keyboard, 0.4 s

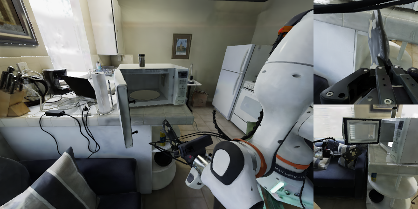R 116 416 445, -34 24 91, 92 -10 37, 6. Camera 982, 1 41 91, 100 -2 0

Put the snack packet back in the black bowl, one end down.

> d5 f53 w2 i3 q3 l10 x6
